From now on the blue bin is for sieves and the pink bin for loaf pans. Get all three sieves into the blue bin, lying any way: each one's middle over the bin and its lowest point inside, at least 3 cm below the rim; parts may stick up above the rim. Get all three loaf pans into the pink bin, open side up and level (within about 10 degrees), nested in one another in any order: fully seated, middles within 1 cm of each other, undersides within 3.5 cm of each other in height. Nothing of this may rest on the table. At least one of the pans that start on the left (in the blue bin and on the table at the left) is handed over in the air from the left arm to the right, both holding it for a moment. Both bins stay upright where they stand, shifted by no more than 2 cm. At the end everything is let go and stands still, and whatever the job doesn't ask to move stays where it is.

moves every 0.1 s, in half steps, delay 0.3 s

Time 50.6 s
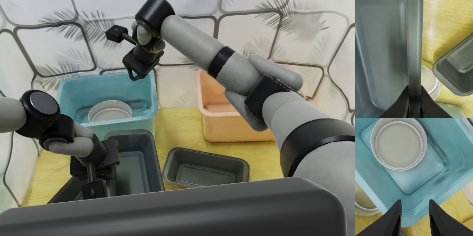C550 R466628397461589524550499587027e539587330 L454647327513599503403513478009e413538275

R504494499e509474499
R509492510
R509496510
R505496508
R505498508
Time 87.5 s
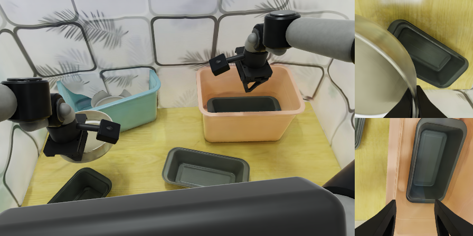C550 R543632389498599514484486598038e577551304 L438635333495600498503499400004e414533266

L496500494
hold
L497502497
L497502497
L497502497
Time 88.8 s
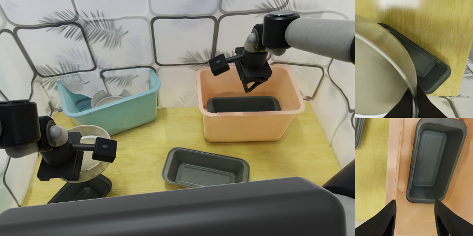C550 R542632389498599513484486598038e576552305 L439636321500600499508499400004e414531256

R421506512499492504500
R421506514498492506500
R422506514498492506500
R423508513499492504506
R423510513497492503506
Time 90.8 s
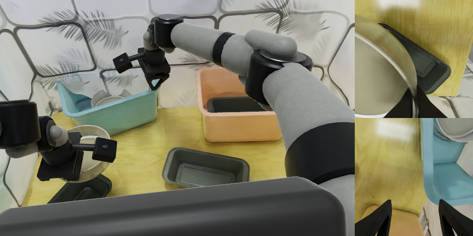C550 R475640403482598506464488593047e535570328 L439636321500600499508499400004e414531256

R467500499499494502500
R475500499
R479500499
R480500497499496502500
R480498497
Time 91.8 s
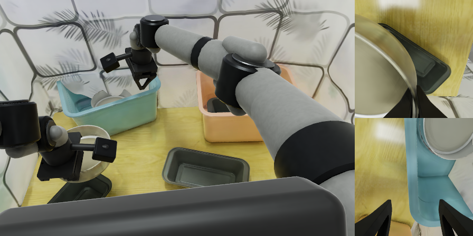C550 R466641405481598505462488592047e525572328 L439636321500600499508499400004e414531256

R494498498
R493498495
R493498495
R494498498
hold
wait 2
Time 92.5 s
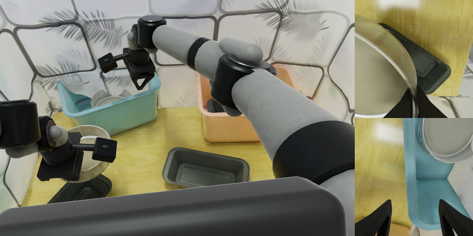C550 R464641405480598505462488592047e523572328 L439636321500600499508499400004e414531256

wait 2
R492528497499498502500
R487558495
R489554494
R487544495
R485538501
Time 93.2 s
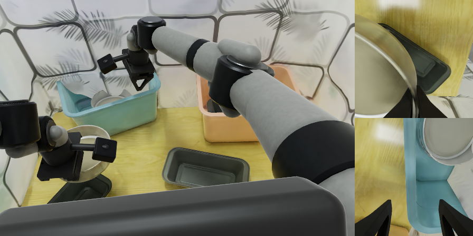C550 R464644404480598504460488591047e522573328 L439636321500600499508499400004e414531256

R484540498
R487540495
R491518501502500501460
R493504502502500501460
R495498502502500501465
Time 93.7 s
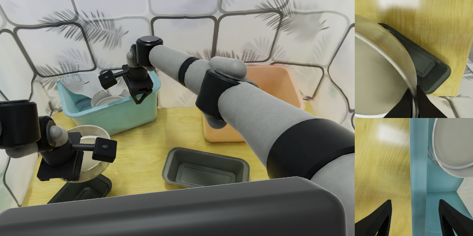C550 R461656403480598503460490591047e517579327 L439636321500600499508499400004e414531256

R499500502502500501486
R499500502502500501486
R501500503502500501486
R499500497
R498500493502502501490
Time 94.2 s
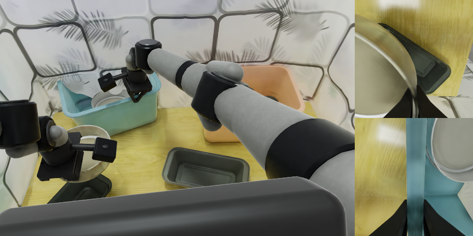C550 R461657403480598503460490591014e516580327 L439636321500600499508499400004e414531256

R498498482502508501490
R499498474500510500490
R498498465500514500490
R500500460501516498490
R501500456501516498490
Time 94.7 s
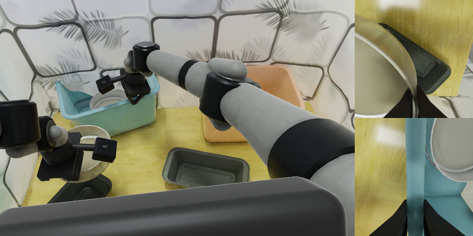C550 R459657400479598504462488592014e519580327 L439636321500600499508499400004e414531256

R501500456501518498490
R503498474500512500490
R504498478500510500490
R503500475503510499490
R499498472503510499490
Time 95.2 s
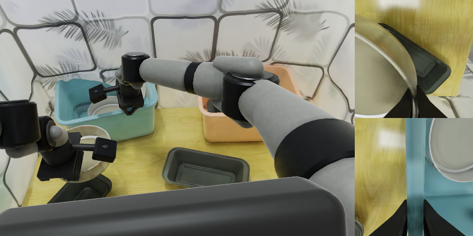C550 R457657389480598506474489596014e527579328 L439636321500600499508499400004e414531256

R502498484501506498490
R502498488500506500490
R503498491503506499490
R502500490503506499490
R502498490
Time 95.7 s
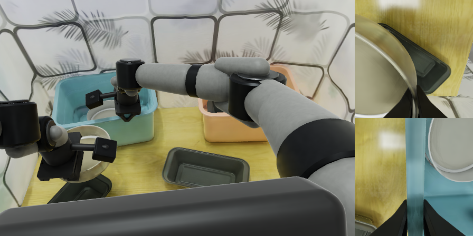C550 R456657383480598507480489597014e530580328 L439636321500600499508499400004e414531256

R503500492500504500490
R502498494
R505500493501506498490
R503500491501506498490
R502500494
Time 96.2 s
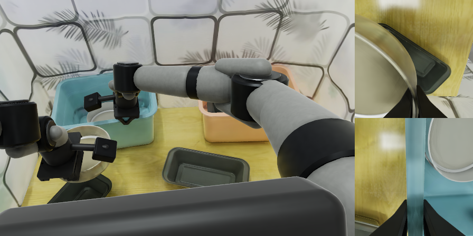C550 R456657380480598508483489598014e531580328 L439636321500600499508499400004e414531256

hold
R504500499
R504500499
hold
R504498501
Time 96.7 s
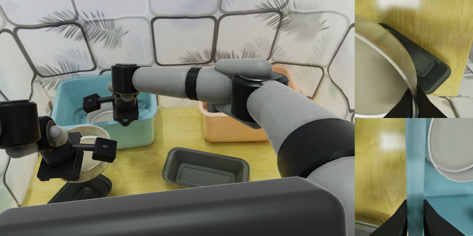C550 R455657379481598508485489598014e531580328 L439636321500600499508499400004e414531256

R503498503
R503500503
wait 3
R501498503500500500531
R502498501500500500531
R502500501500500500526
R501504498500500500507
R499504497
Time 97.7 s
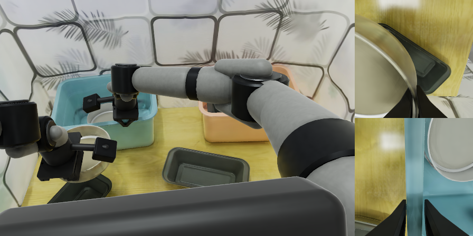C550 R456657379481598509486488598028e531580328 L439636321500600499508499400004e414531256

R499504497
R499504496
R502480494
R508456495
R525430496
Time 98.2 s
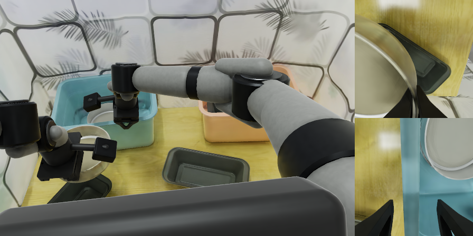C550 R456657379481598510486488598043e531580328 L439636321500600499508499400004e414531256

R541416498
R564420506
R579430512
R586454510
R578468507499500497500
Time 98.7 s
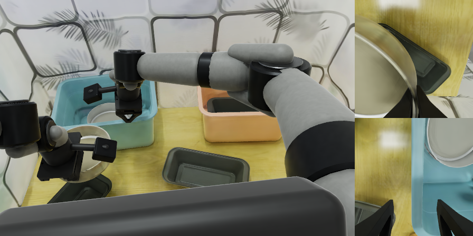C550 R461644377481598510485487598043e538572327 L439636321500600499508499400004e414531256

R565478502
R565486498499496496500
R572494496500496494500
R577496500500496494500
R576494502501496496500
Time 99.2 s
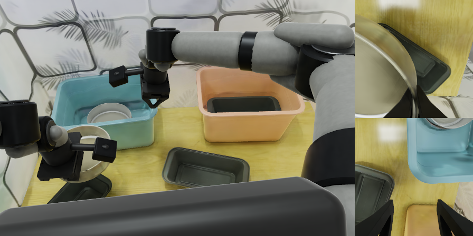C550 R480635379483598511486487598043e553563323 L439636321500600499508499400004e414531256

R578492503502496494500
R576494502500496494500
R574492501500496494500
R575492499502496494500
R575494499500496494500
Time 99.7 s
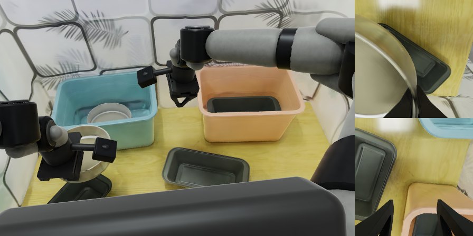C550 R496634379487598511483486598043e563558317 L439636321500600499508499400004e414531256

R577494500500496494500
R574494501500496494500
R568494499500496494500
R545494499
R537496498501498498496
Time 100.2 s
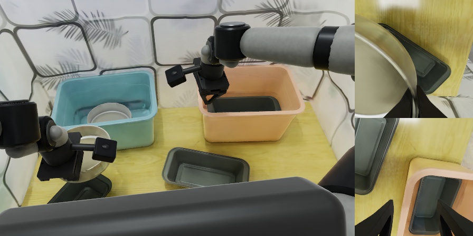C550 R516633380492599513480486597043e573554309 L439636321500600499508499400004e414531256

R533496497
R537498497499496497500
R530496498
R522498497499498497500
R520498499
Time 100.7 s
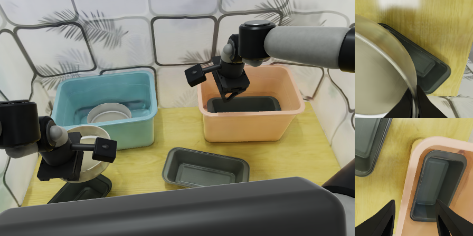C550 R528632380494599514478485597040e577552304 L439636321500600499508499400004e414531256

R518500498499498497500
R513498498
R513498498
R513498498
R514500497499498497500
